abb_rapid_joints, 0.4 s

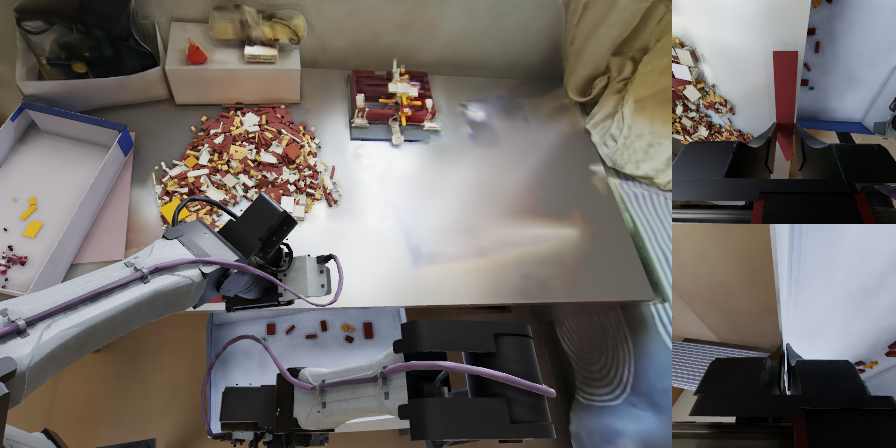R joints 82 117 56 -30 -8 -3, 17 -38 -69, -14 0 -99, 99 -9 -14, 3. L joints -49 98 64 -37 6 44, 233 48 55, 13 -32 -94, -99 5 -15, 27. Camera 0 28 726, 45 -18 -88, -15 -98 12
T_ROB_R: MoveAbsJ [82.2,116.6,56.0,-30.3,-7.6,-3.2], vmax, fine, tool0;
T_ROB_R: g_MoveTo 3.5;
T_ROB_L: MoveAbsJ [-49.2,98.1,63.9,-36.6,6.2,44.1], vmax, fine, tool0;
T_ROB_L: g_MoveTo 27.0;

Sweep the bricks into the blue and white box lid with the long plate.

T_ROB_R: g_MoveTo 0.0;
T_ROB_L: MoveAbsJ [-37.2,92.6,60.5,-43.4,14.0,57.2], vmax, fine, tool0;
T_ROB_L: g_MoveTo 0.0;
